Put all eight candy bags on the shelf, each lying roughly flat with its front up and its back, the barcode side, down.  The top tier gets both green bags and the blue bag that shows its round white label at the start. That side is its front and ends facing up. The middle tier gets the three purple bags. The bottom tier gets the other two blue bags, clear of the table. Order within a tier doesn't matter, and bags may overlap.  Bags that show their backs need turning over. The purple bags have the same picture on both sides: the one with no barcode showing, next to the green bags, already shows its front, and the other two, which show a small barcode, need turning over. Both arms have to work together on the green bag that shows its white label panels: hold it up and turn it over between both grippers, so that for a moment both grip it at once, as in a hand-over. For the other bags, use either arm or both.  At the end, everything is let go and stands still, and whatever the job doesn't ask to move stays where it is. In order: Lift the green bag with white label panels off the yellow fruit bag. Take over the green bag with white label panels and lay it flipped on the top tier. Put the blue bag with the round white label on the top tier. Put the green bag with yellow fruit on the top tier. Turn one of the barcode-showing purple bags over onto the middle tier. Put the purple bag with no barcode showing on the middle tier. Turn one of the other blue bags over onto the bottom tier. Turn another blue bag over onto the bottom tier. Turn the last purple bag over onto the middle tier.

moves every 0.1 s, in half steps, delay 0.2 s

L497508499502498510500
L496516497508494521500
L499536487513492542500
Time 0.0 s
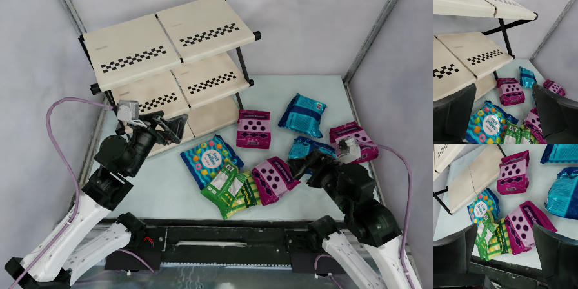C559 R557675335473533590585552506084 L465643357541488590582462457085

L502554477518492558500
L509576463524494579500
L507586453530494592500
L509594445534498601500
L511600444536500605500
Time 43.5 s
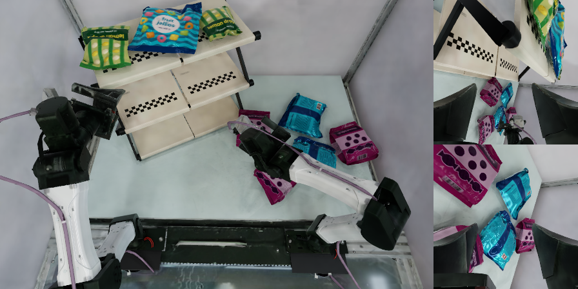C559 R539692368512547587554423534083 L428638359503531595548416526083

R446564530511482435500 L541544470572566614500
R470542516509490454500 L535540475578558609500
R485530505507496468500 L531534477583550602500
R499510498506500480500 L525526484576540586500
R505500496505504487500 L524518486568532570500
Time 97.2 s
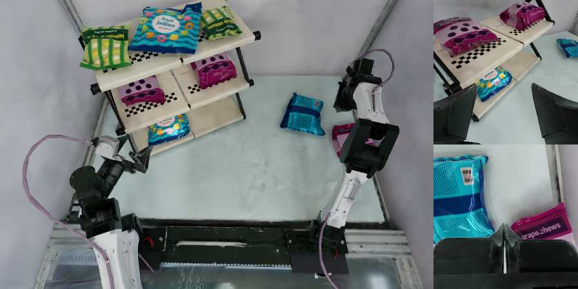C559 R616708411516585550595501468000 L436665348538495592592500461082

R495552471478498506500
R498550477482498504500
R499548478482500504500
R499546483486500502500
R500544487487500501500
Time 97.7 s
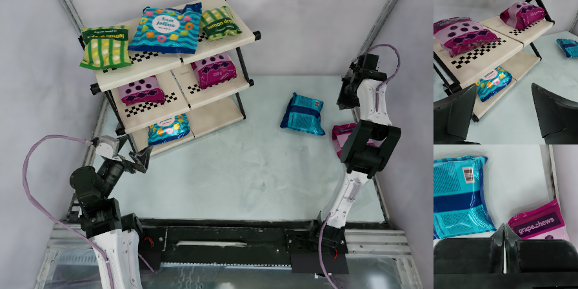C559 R616705409516586548595501468000 L436665348538495592592500461082

R500542491490500502500
R500534496492500502500
R500522500
R501510502
hold
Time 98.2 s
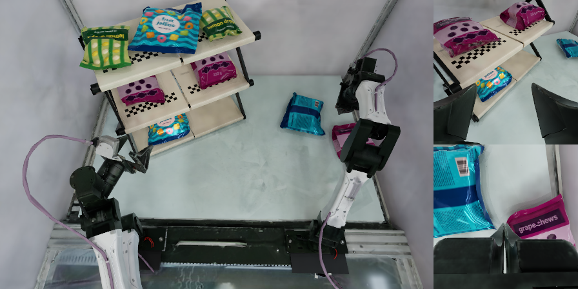C559 R616710407514589544595501468000 L436665348538495592592500461082

R501496502
R501496502
R501496502
R501496502
R501496502
R501496502
R501496502
R501496502
R501496502
R502482499
R504468498
R504468498
R504468498
R504476498
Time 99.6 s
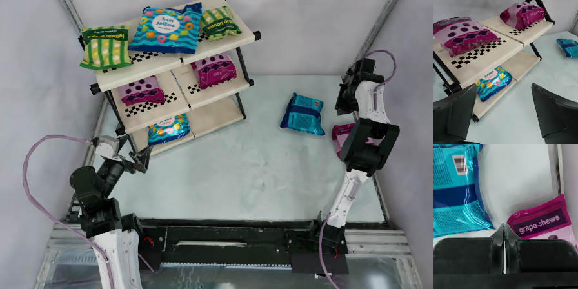C559 R616710407514589543595501468000 L436665348538495592592500461082

R503482496
R504482498
R504482500
R504482500
R504486500
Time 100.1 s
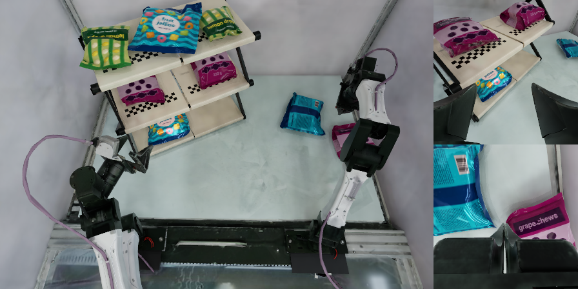C559 R616709407514590542595501468000 L436665348538495592592500461082

R502492499
R500494500
R500494500
R501494502
R501496502
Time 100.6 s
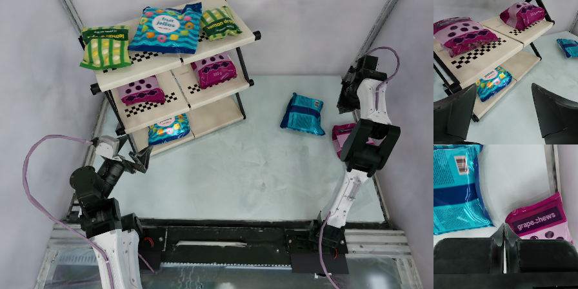C559 R617707407514589543595500468000 L436665348538495592592500461082

R501496502
R501496502
R501496502
R501496502
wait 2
R508510527508500498500
R516522552515500495500
R527550585522498494500
R535584607523498493500
R531618605517498494500
R525638590512498497500
R511630561506498499500
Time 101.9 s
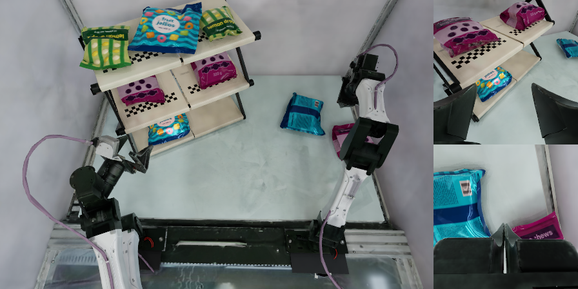C559 R620710416517584552595500468000 L436665348538495592592500461082

R501616544
R480600532503496501500
R462596522499494503500
R443580525497490504500
R421570530496486502500
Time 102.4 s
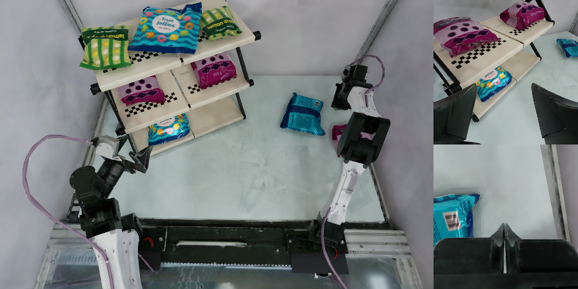C559 R623726425518581555595500468000 L436665348538495592592500461082

R410558534496484502500
R409552536499484503500
R417546539501484502500
R422540541504486503500
R415538544504484503500
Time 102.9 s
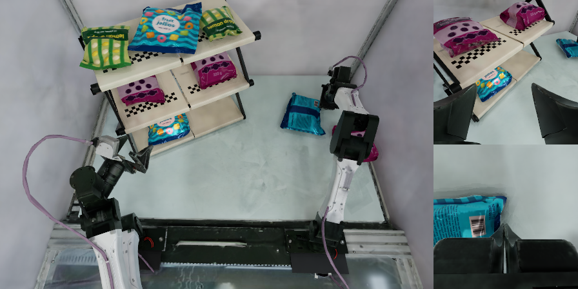C559 R611731430515581557597499476000 L436665348538495592592500461082

R409538545503482505500
R402544540500482504500
R399550534496480506500
R412538515493482508500
R428524501486484509500
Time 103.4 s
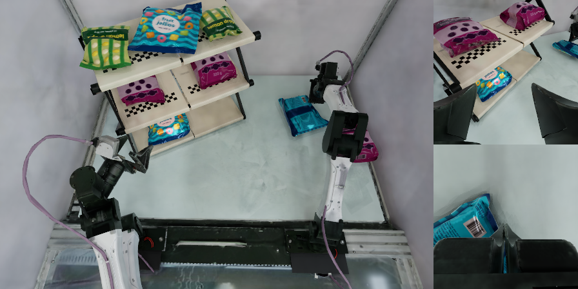C559 R600729439512577562599497484000 L436665348538495592592500461082

R457492483484490508500
R481464478486494507500
R485450467492500506514
R480442458496502506512
R452442425496508506540
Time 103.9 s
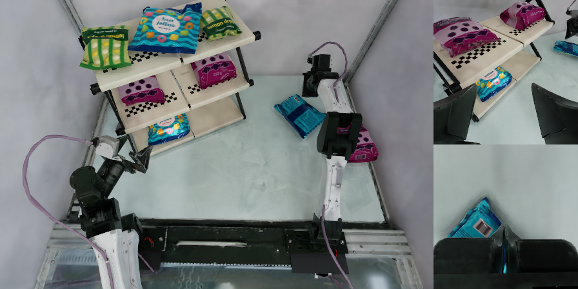C559 R593722442508577563599498490000 L436665348538495592592500461082

R431430400501512506529
R408434380501512506540
R396436381503512505530
R409454406504508505538
R431474424502506504522
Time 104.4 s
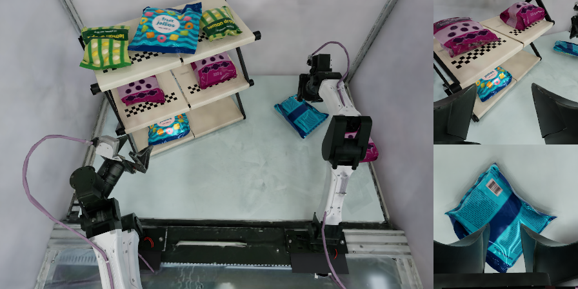C559 R584710423509580559599499487054 L436665348538495592592500461082

R463500458499506503511
R482518480496506502500
R492524493496506502500
R492526493495506503500
R492526493495504503500
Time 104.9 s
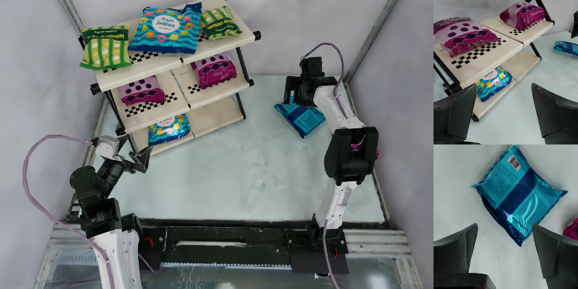C559 R574701413509579561599500487083 L436665348538495592592500461082

R490526494495504503500
R490526494
R492520497
R494514501
R499508503
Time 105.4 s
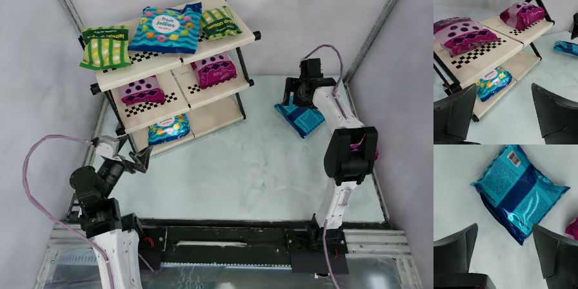C559 R574703411509580560599500485083 L436665348538495592592500461082

R502508504
R502508504
R501508502
R501508502
R500508500
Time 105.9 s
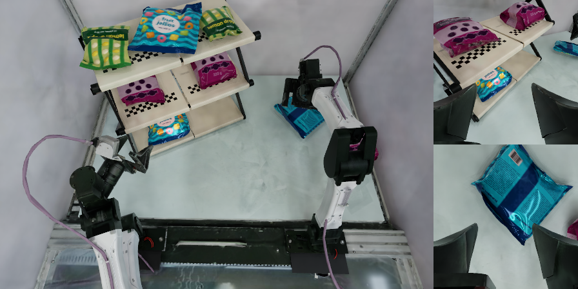C559 R573704412509580560599501484083 L436665348538495592592500461082

R500506500
hold
hold
hold
R504496505506494490500
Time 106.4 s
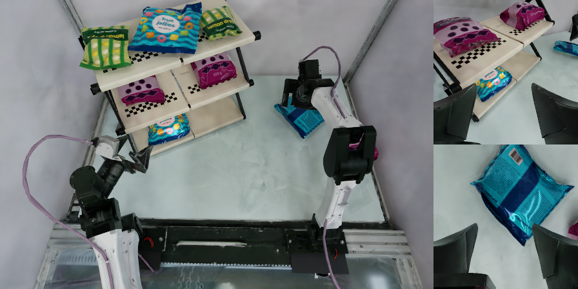C559 R573705412509580559599500484083 L436665348538495592592500461082

R510492511512490479500
R512490507519478456500
R511476506527468436500
R507466492530458413500
R507446486533454396500
R505438482530454384500
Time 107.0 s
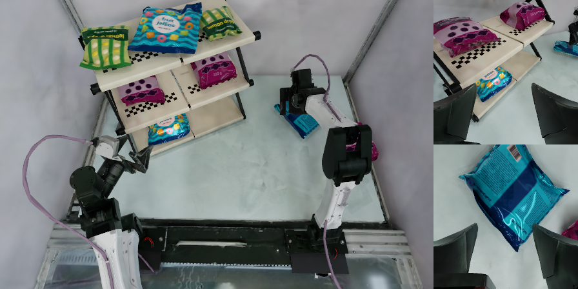C559 R574713409518577561598482494083 L436665348538495592592500461082

R504442480523460379500
R503452479509470379500
R501462478501480380500
R497470484496488398500
R495494485487494411500
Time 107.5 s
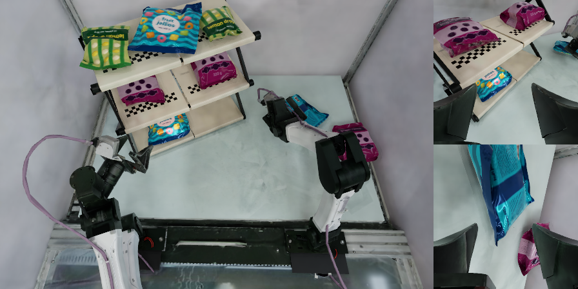C559 R570715401539554574564426521083 L436665348538495592592500461082

R497502488487500440500
R497502493490500460500
R501490497497502479500
R503486501501502488500
R504484503503502492500
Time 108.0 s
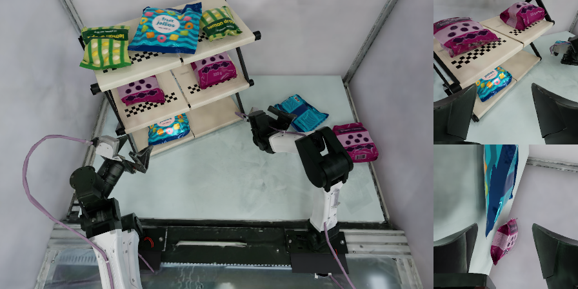C559 R567718399553540574526409531083 L436665348538495592592500461082

R503486501502502495500
R503490501
R502492499
R502492499
R501492502
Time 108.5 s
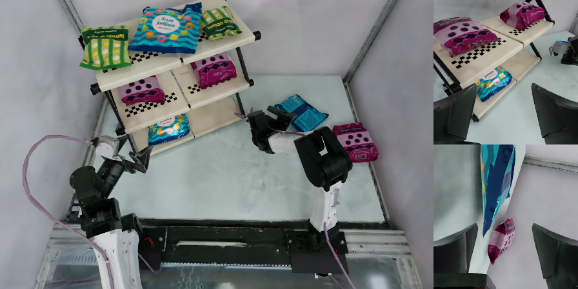C559 R567717399555538574523408530083 L436665348538495592592500461082

R499494503
R499496503
R499496503
R497496504
R497496504
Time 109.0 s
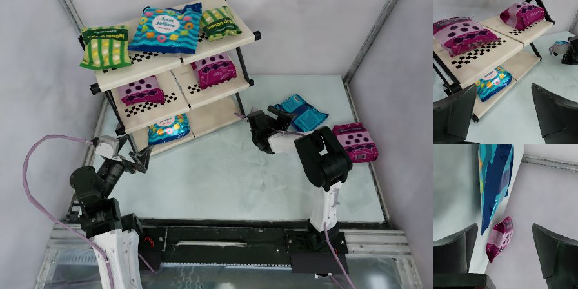C559 R567716399556538574522407530083 L436665348538495592592500461082

R498496501
R498500501
hold
hold
R500508504503500501500
R498514510505498502500
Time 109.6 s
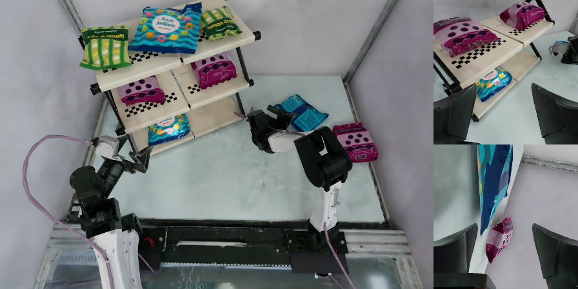C559 R567716399556538574522407530083 L436665348538495592592500461082

R500536513506498504500
R503552516506498504500
R509560515504496503500
R515560513500496500500
R524546524498496501500
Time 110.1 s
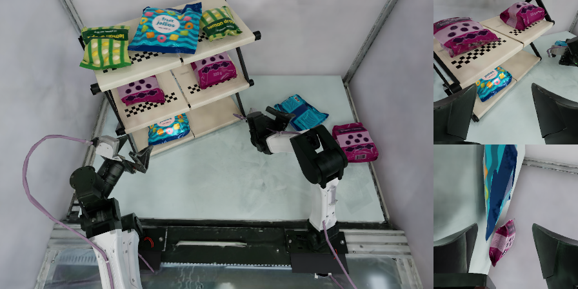C559 R566720401555537575522407529083 L436665348538495592592500461082

R534532539496494502500
R543520553497494504500
R545510567500494504500
R544510570501494506500
R540510567501494506500
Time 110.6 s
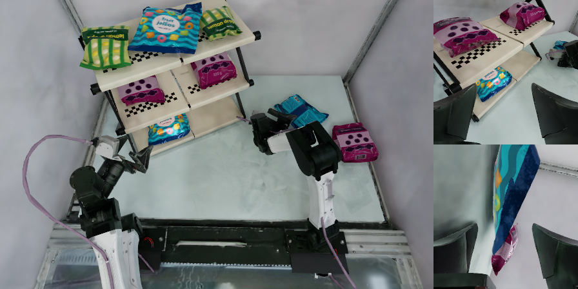C559 R572726405557537574519407532083 L436665348538495592592500461082

R532510554501494506500
R524508542503494505500
R513508527506494504460
R506510522508494503460
R504508518512496501460
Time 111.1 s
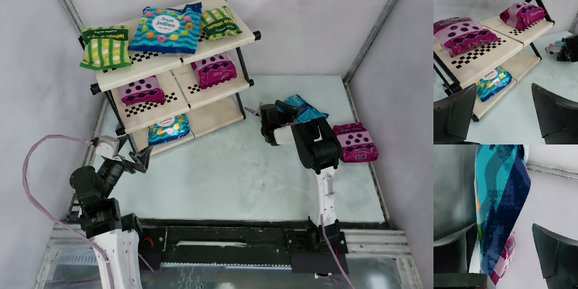C559 R579727415557537573520407531078 L436665348538495592592500461082

R507492519516498501460
R508488516518498500460
R509494514516500501461
R510492511514500502463
R511490508512500501465
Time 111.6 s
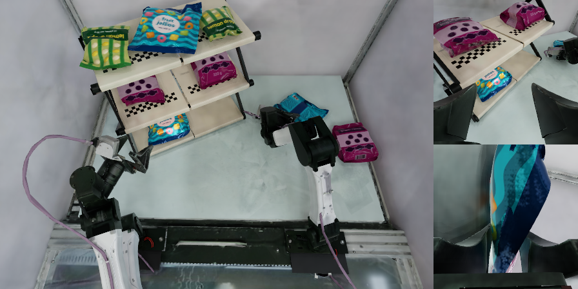C559 R579731416556537574519407532036 L436665348538495592592500461082

R512478501506500499465
R511466495501500497465
R509430491
R507392486
R506372490506500499490
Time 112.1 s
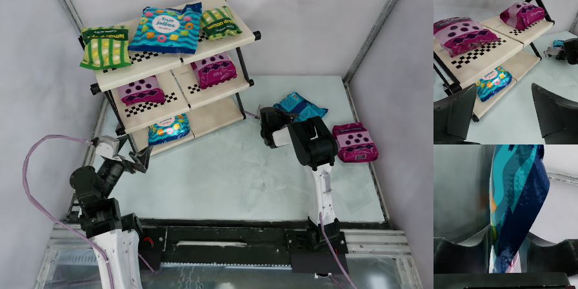C559 R579731416556536575519407531035 L436665348538495592592500461082

R504360503520502504490
R501380511525502506490
R501408513525502506490
R500424513522502505490
R501426515525502506490
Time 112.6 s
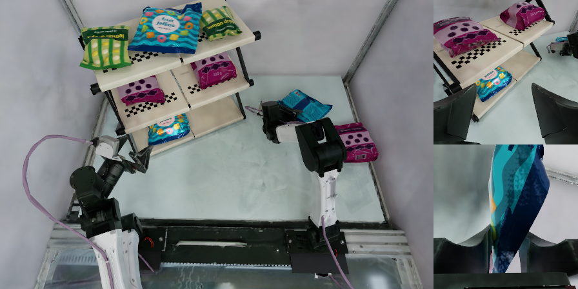C559 R579722413557540572517409537034 L436665348538495592592500461082

R499422516527502505490
R498422519528502507490
R498422519528502507490
R500430518525502506490
R499448516522502505490
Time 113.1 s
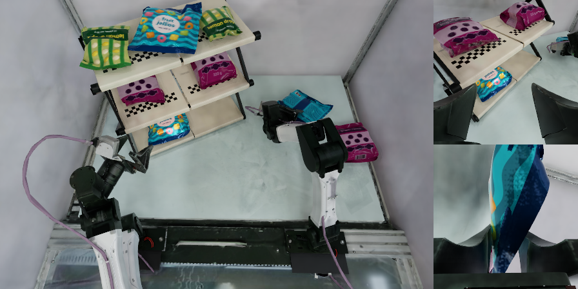C559 R579721413557540572517409537034 L436665348538495592592500461082

R501472511514502502490
R503494505
R504506500
R504508498
R504508498
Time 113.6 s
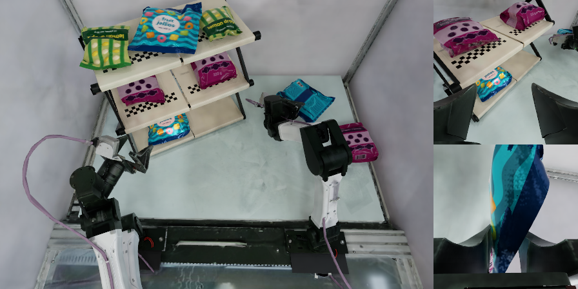C559 R579712416555533577520406526034 L436665348538495592592500461082

R504510498
R502510499
R502510499
R502510499
R502510499
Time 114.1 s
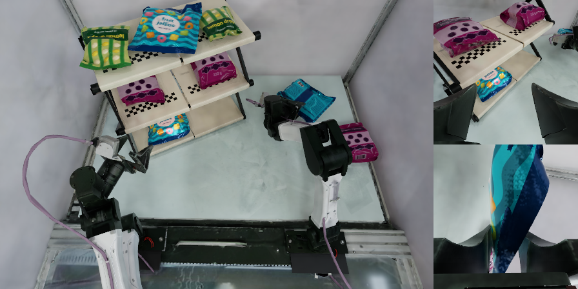C559 R579711415556532576519405526034 L436665348538495592592500461082

R500510500
R496520486489496510490
R492530473483494519490
R485530434470490539490
R476522401461488558490
R470490351449490579490
R466472315440496592490
R465466289427502594490
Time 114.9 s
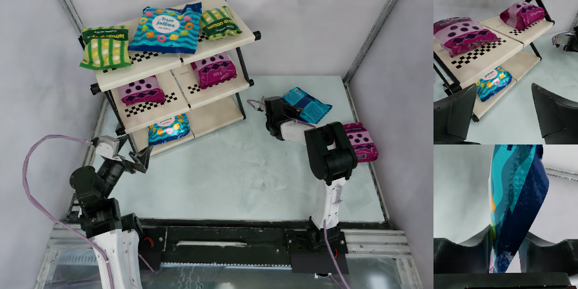C559 R577714409548548573531413537034 L436665348538495592592500461082

R467470275416508588490
R463468281409516580490
R459462285409522574490
R445462312421538568490
R434462332434552562490
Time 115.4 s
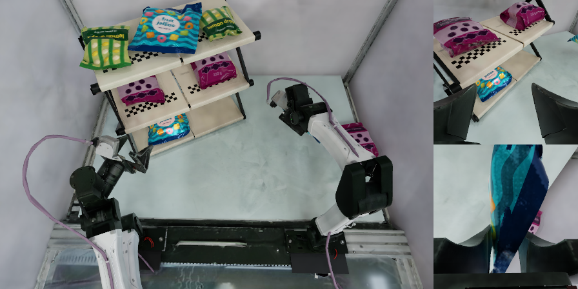C559 R574697383518582554566449555034 L436665348538495592592500461082

R408472371452572562490
R388482402465588563490
R360496433475600569490
R344506454480608576490
R342510464479608578490
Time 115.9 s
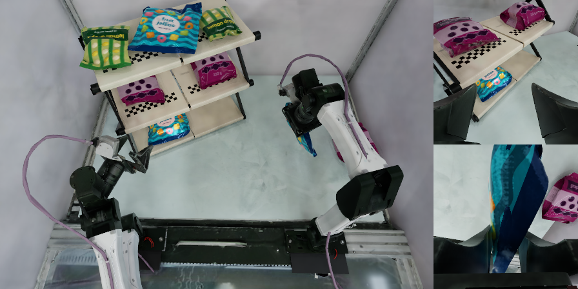C559 R563686368502593538593484534034 L436665348538495592592500461082

R341506473481606582490
R363506472486586577490
R385508466489568571490
R423518450485544553490
R451514437485526538490
